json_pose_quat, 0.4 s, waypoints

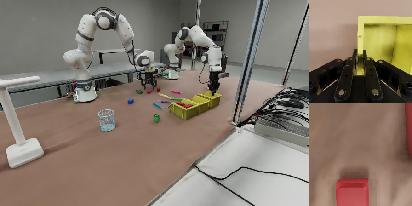R 204 -28 26, -1 -1 -100, 85 53 -1, 77. L 713 208 72, 14 -8 -99, -6 -100 7, 10. Camera 1295 -925 505, -69 61 -40, 66 75 0
{"right": {"position": [0.204, -0.028, 0.026], "rotation": [0.003, -0.485, -0.875, 0.006], "gripper": 0.077}, "left": {"position": [0.713, 0.208, 0.072], "rotation": [0.036, 0.996, -0.029, 0.074], "gripper": 0.010}}

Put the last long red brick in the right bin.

{"right": {"position": [0.204, -0.024, 0.020], "rotation": [-0.001, -0.488, -0.873, 0.001], "gripper": 0.005}, "left": {"gripper": 0.000}}
